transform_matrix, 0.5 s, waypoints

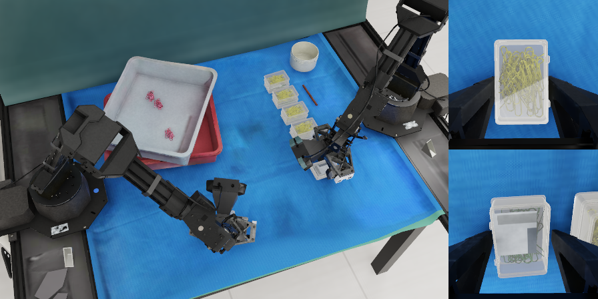R -120 -205 15, 10 2 -99, 99 2 10, 50. L -191 106 18, 50 -24 -83, -43 -90 0, 41. Camera -646 269 1039, 54 -19 -82, -32 -95 1
right matrix: -0.027 0.994 0.102 -0.120 0.999 0.025 0.022 -0.205 0.020 0.102 -0.995 0.015; gripper: 0.050
left matrix: 0.750 -0.433 0.500 -0.191 -0.358 -0.901 -0.245 0.106 0.557 0.004 -0.831 0.018; gripper: 0.041

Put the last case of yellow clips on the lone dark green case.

right matrix: -0.014 0.994 0.104 -0.096 1.000 0.012 0.017 -0.213 0.015 0.104 -0.994 0.069; gripper: 0.049
left matrix: 0.746 -0.436 0.503 -0.190 -0.364 -0.900 -0.240 0.099 0.558 -0.004 -0.830 0.044; gripper: 0.031
